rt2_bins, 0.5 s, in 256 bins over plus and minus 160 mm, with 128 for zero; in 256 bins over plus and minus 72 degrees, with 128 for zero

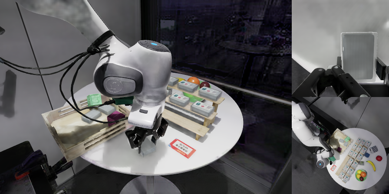R 473 -194 36, 2 12 -99, 97 -26 -1, 52. Camera 200 -490 453, 60 64 -49, 73 -69 -1

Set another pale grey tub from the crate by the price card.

0 128 128 126 128 128 127 218
